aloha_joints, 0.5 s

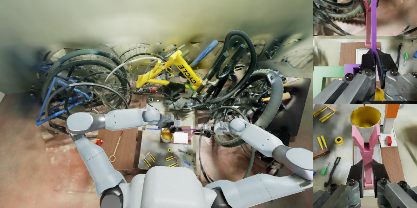R joints -102 -33 32 103 69 22 -47, 376 -210 171, 2 75 -67, 100 -2 1, 12. L joints 131 56 -91 -111 -85 24 21, 375 -113 228, -1 -67 -74, -100 2 0, 5. Camera 79 34 1187, 46 3 -89, 5 -100 -1
[2.282, 0.976, -1.590, -1.940, -1.480, 0.420, 0.360, 0.05, -1.775, -0.584, 0.567, 1.791, 1.200, 0.392, -0.829, 0.12]

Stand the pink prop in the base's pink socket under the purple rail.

[2.160, 1.147, -1.545, -1.885, -1.596, 0.553, 0.345, 0.02, -1.774, -0.584, 0.567, 1.791, 1.200, 0.392, -0.829, 0.00]
